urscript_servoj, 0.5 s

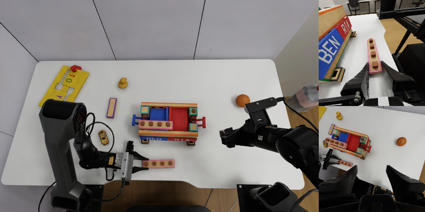R joints 28 52 -46 1 60 15, 193 -203 239, 39 24 -89, 26 -95 -15, 82. L joints -9 129 -12 72 -65 24, 124 95 17, -4 -87 -50, -100 3 2, 31. Camera 12 8 854, 40 3 -92, 0 -100 -4
servoj([0.4920, 0.9117, -0.8049, 0.0158, 1.0467, 0.2543]) # right
rq_move(46) # right
servoj([-0.1551, 2.2457, -0.2121, 1.2519, -1.1298, 0.4209]) # left
rq_move(175) # left

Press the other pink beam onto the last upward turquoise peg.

servoj([0.5065, 0.9079, -0.7992, 0.0196, 1.0443, 0.1828]) # right
rq_move(119) # right
servoj([-0.1642, 2.0595, -0.2055, 1.2993, -1.0871, 0.2907]) # left
rq_move(255) # left
